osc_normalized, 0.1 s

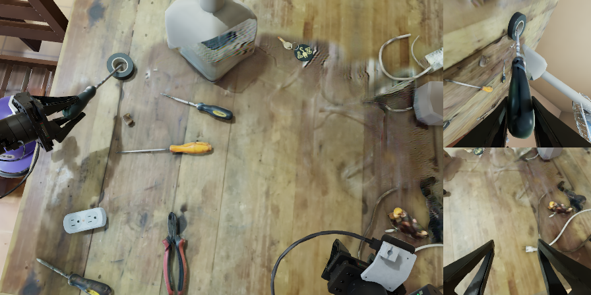R 337 -442 172, 58 -16 -80, -27 -96 0, 67. L 558 142 154, 64 -63 -43, 64 14 75, 36. Camera 385 -163 744, 21 -1 -98, 11 -99 4

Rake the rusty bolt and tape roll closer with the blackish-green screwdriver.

[0.000, 0.000, 0.000, 0.000, 0.000, 0.000, -0.39, -0.079, 0.025, -0.003, 0.000, 0.000, 0.000, 1.00]
